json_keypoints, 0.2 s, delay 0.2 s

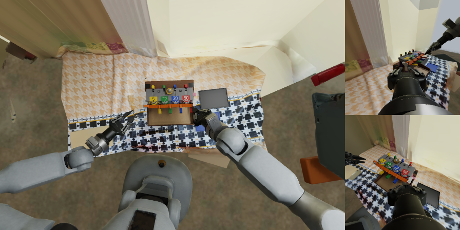R 509 -110 171, 46 46 -76, 70 -71 0, 0. L 435 157 190, 78 -52 -35, -55 -83 0, 23. Camera 364 -40 1082, 10 2 -99, 18 -98 0
{"right": {"points": [454.4, -164.3, 263.0, 502.2, -102.5, 171.3, 516.3, -116.7, 171.3]}, "left": {"points": [340.9, 218.5, 231.4, 423.0, 138.7, 189.7, 446.8, 174.6, 189.9]}}

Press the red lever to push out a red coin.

{"right": {"points": [445.0, -166.6, 240.2, 492.7, -105.4, 148.1, 506.6, -119.7, 148.0]}, "left": {"points": [341.0, 218.5, 231.7, 423.3, 139.0, 189.9, 446.6, 174.2, 190.1]}}
